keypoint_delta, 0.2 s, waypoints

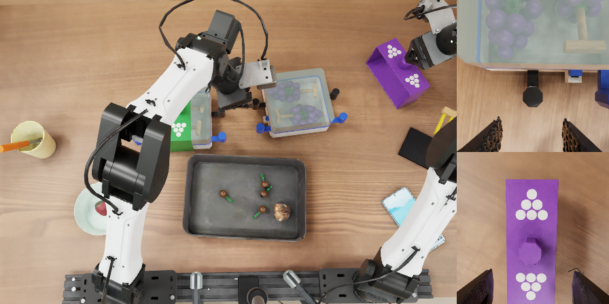R 420 753 466, -16 95 28, 90 2 44, 54. L 36 819 395, 46 89 5, 14 -1 -99, 46. Camera 902, -1 95 30, 100 1 0

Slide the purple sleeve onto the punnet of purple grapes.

R499501500496499498504499503 L500503500499500494498501503
